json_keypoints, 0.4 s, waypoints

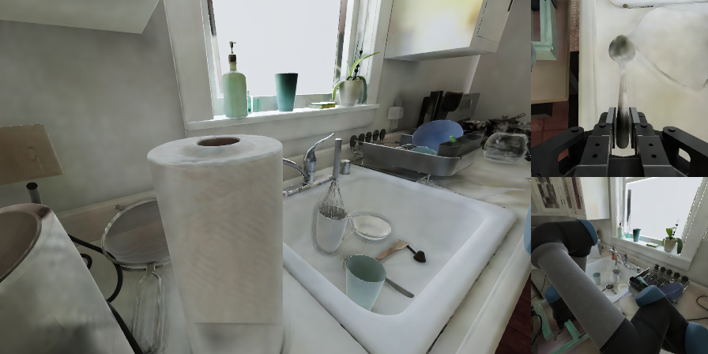R 219 -461 271, 6 58 -81, 99 -11 0, 12. Camera 210 612 521, 76 -53 -38, -58 -82 -2
{"arm": {"points": [212.0, -530.5, 368.5, 203.4, -459.3, 271.0, 235.4, -462.9, 270.8]}}

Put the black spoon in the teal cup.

{"arm": {"points": [295.8, -385.6, 408.6, 282.7, -328.7, 303.2, 302.1, -332.9, 300.4]}}
